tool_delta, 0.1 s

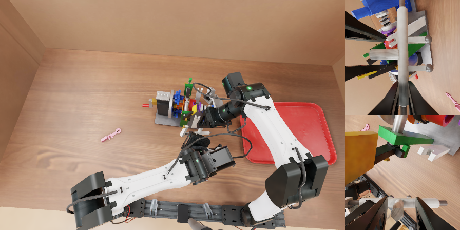R 124 687 256, -58 80 -11, 77 59 22, 36. L 79 680 216, -5 61 79, -38 72 -58, 13. Camera 868, 1 92 40, 100 -2 0

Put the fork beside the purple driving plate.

R494498506500498500499 L500500500500500500487
